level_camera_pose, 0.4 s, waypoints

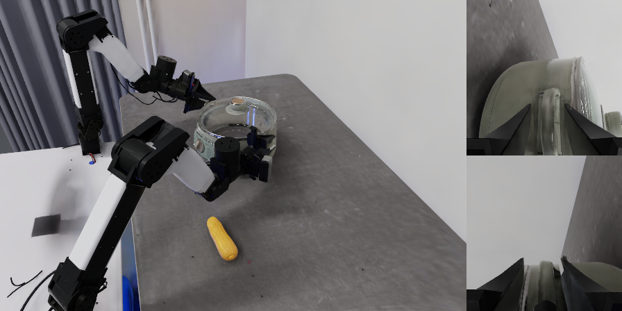R 105 573 807, 70 0 72, 0 100 0, 31. L -74 575 1036, 94 28 -20, 22 -94 -26, 30. Camera 692, 0 61 79, 100 0 0
R526643452570500572500600500031 L482644509594528480522406474030

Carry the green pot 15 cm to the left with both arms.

R527637452570493572505600505000 L483639510595523481517406471000
